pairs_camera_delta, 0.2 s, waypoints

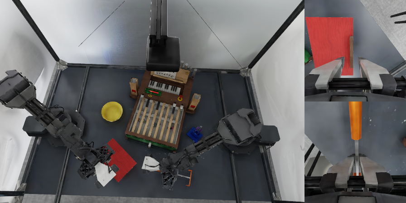R 103 349 887, 21 49 85, 24 -87 44, 6. L -217 275 799, 10 54 84, -70 64 -32, 29. Camera 998, 2 -43 -90

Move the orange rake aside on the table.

R: position x=+3 y=+0 z=+6 rotation rx=+1.1 ry=+0.7 rz=-0.2 grip=-6 | L: grip=+1
